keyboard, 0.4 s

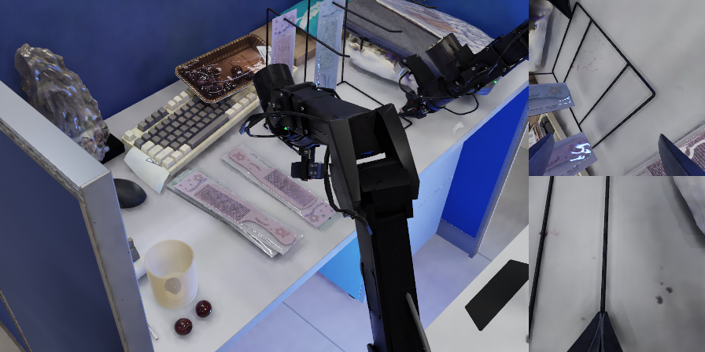R 310 831 1057, -50 78 38, 75 17 64, 4. L 104 738 862, 38 71 59, -7 66 -75, 87. Camera 843, 0 70 72, 100 0 0

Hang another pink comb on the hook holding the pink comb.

R> x4 L> a14 f9 s17 k8 e10 j10
